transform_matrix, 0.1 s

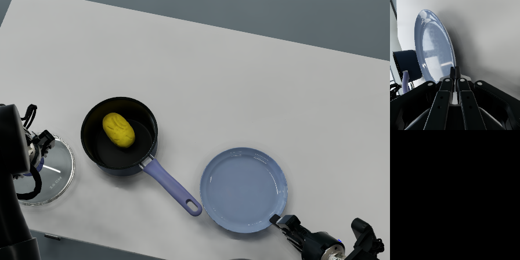R 308 -96 40, 45 64 -62, -36 -51 -78, 4. L 319 452 76, 11 17 -98, 83 -56 0, 62. Camera 78 39 1182, 33 7 -94, 20 -98 0
right matrix: 0.816 -0.359 0.453 0.308 -0.578 -0.511 0.636 -0.096 0.003 -0.781 -0.625 0.040; gripper: 0.004
left matrix: 0.546 0.831 0.111 0.319 0.814 -0.557 0.167 0.452 0.200 -0.001 -0.980 0.076; gripper: 0.062

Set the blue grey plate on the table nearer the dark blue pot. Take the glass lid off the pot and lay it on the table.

right matrix: 0.819 -0.359 0.447 0.303 -0.573 -0.513 0.639 -0.093 0.000 -0.780 -0.626 0.032; gripper: 0.000
left matrix: 0.548 0.829 0.113 0.320 0.812 -0.559 0.167 0.450 0.202 0.001 -0.979 0.063; gripper: 0.021
